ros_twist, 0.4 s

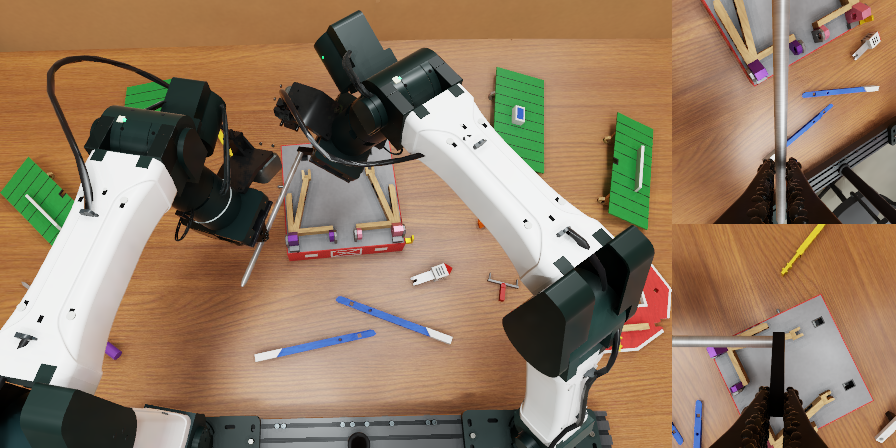R 391 45 211, 20 40 -89, 93 -37 4, 7. L 273 138 202, -6 -36 -93, -37 -86 35, 7. Camera 67 33 789, 35 0 -94, -2 -100 0

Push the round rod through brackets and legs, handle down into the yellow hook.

right_twist: {linear: {x: 0.000, y: -0.002, z: 0.003}, angular: {x: 0.00, y: 0.00, z: -0.02}}
right_gripper: {position: 0.000}
left_twist: {linear: {x: 0.000, y: 0.000, z: 0.000}, angular: {x: 0.00, y: 0.00, z: 0.00}}
left_gripper: {position: 0.022}
